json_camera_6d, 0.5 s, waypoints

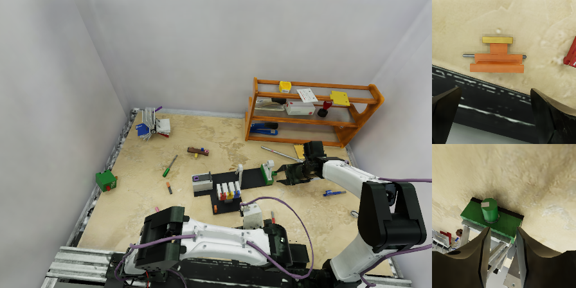R 268 136 876, -24 26 93, 14 96 -23, 31. L 103 329 668, -13 15 98, 97 -16 15, 88. Camera 819, 2 -62 -79
{"right": {"position": [0.268, 0.136, 0.876], "rotation": [0.960, -0.075, 0.270, 0.140, 0.962, -0.233], "gripper": 0.031}, "left": {"position": [0.103, 0.329, 0.668], "rotation": [-0.183, -0.975, 0.123, 0.975, -0.164, 0.152], "gripper": 0.088}}

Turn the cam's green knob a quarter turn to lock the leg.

{"right": {"position": [0.269, 0.124, 0.876], "rotation": [0.952, -0.110, 0.286, 0.126, 0.991, -0.039], "gripper": 0.032}, "left": {"position": [0.103, 0.329, 0.668], "rotation": [-0.183, -0.975, 0.123, 0.975, -0.164, 0.153], "gripper": 0.088}}
